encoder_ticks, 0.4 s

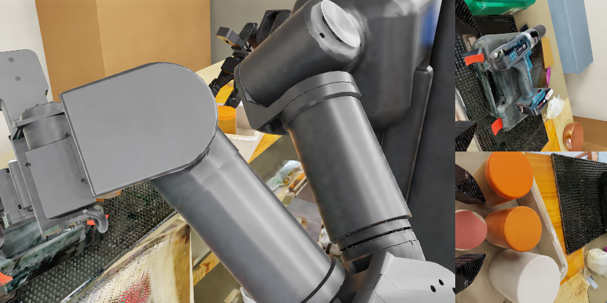R joints -17 -54 8 -99 -10 26 80, 459 -294 340, 16 67 -72, 97 -24 -1, 66. L joints 39 28 82 -149 34 69 -64, 266 451 487, 76 -28 -59, -36 -93 -2, 105. Camera -201 722 804, 47 -76 -45, -85 -52 0
1853,1433,2134,927,1932,2344,2960,66,2490,2372,2984,347,2432,2834,1316,105

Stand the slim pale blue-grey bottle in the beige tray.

1836,1414,2118,897,1917,2383,2978,67,2490,2372,2984,347,2432,2834,1316,105
